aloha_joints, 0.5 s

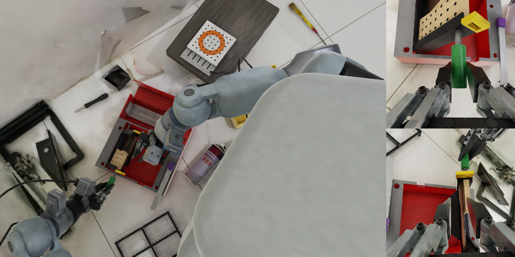R joints -64 56 -12 116 -36 -17 -46, 317 44 234, 31 62 -72, 86 13 49, 22. L joints 51 -46 -2 -87 2 23 75, 354 162 182, -10 -59 -80, -96 -16 24, 18. Camera 113 39 1200, 11 -17 -98, -85 -53 0
[0.893, -0.799, -0.029, -1.522, 0.030, 0.401, 1.305, 0.18, -1.116, 0.973, -0.205, 2.028, -0.628, -0.305, -0.800, 0.22]

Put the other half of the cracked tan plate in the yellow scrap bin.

[0.890, -0.799, -0.035, -1.524, 0.032, 0.402, 1.298, 0.00, -1.047, 1.035, -0.238, 1.973, -0.648, -0.322, -0.826, 0.22]
